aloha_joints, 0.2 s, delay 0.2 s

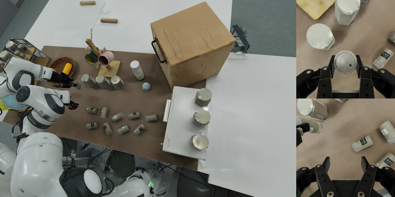R joints 32 1 16 -117 -4 134 83, 410 91 197, 22 17 -96, -50 -83 -26, 68. L joints -21 -3 4 -127 -30 135 51, 546 168 165, 17 -38 -91, -75 -65 13, 40. Camera 246 -572 936, 31 23 -92, 20 -96 -17
[-0.373, -0.058, 0.068, -2.211, -0.522, 2.359, 0.897, 0.45, 0.559, 0.020, 0.274, -2.049, -0.069, 2.338, 1.450, 0.77]

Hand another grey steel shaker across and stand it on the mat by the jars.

[-0.411, 0.004, 0.053, -2.351, -0.663, 2.617, 1.213, 0.00, 0.571, 0.185, 0.252, -1.952, -0.050, 2.189, 2.164, 0.77]
